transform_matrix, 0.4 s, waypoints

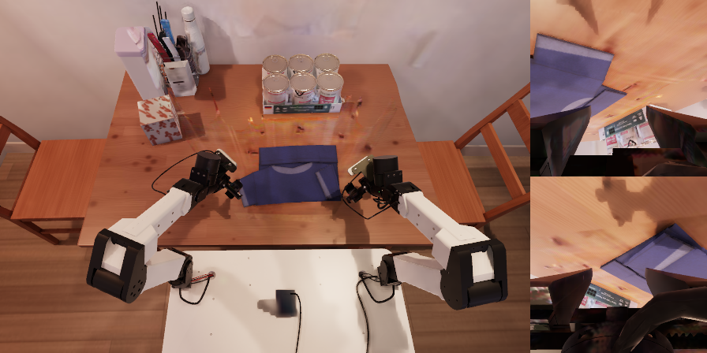R 295 -237 92, 60 17 -78, -55 80 -25, 63. L 300 171 110, 62 -31 -72, 64 74 23, 60. Camera -169 39 958, 48 2 -88, 2 -100 -2
right matrix: -0.582 -0.547 0.602 0.295 -0.579 0.798 0.165 -0.237 -0.571 -0.252 -0.781 0.092; gripper: 0.063
left matrix: -0.464 0.635 0.618 0.300 0.601 0.737 -0.308 0.171 -0.651 0.229 -0.724 0.110; gripper: 0.060

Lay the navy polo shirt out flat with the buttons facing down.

right matrix: -0.431 -0.817 0.384 0.339 -0.809 0.538 0.236 -0.212 -0.399 -0.209 -0.893 0.084; gripper: 0.049
left matrix: -0.347 0.862 0.370 0.344 0.820 0.470 -0.326 0.124 -0.455 0.190 -0.870 0.092; gripper: 0.045
